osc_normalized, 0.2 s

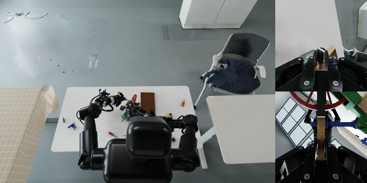R 421 78 195, 58 80 -18, -66 33 -68, 17. L 546 125 94, 52 -50 -69, 64 -31 70, 19. Camera -134 13 1267, 54 -1 -84, 1 -100 2

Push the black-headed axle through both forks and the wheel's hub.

[0.000, 0.000, 0.000, 0.000, 0.000, 0.000, 1.00, -0.011, -0.019, -0.002, -0.075, -0.184, -0.009, 1.00]
